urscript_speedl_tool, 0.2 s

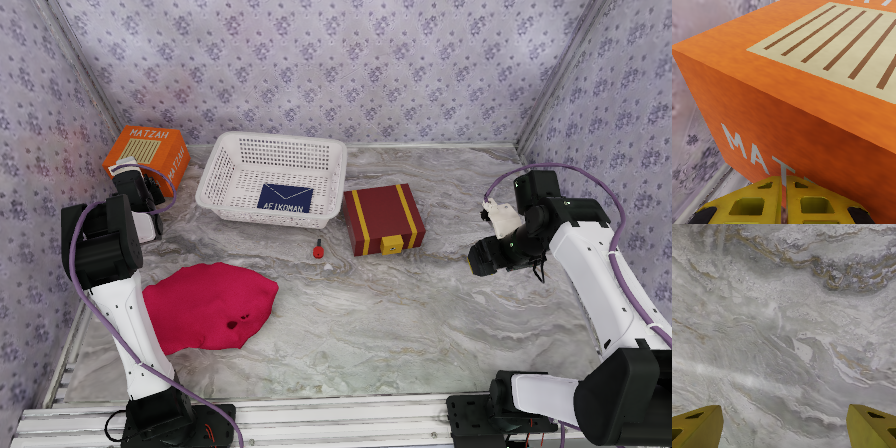R 328 681 387, -6 97 24, 97 0 24, 60. L -501 788 668, -46 35 82, 87 1 49, 0. Camera 848, 2 82 57, 100 -2 0

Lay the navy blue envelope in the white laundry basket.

speedl(in_tool([0.000, 0.000, 0.000, 0.00, 0.00, 0.00]), a=5) # right
rq_move(92) # right
speedl(in_tool([0.016, 0.002, -0.121, -0.01, -0.03, 0.01]), a=5) # left
rq_move(255) # left
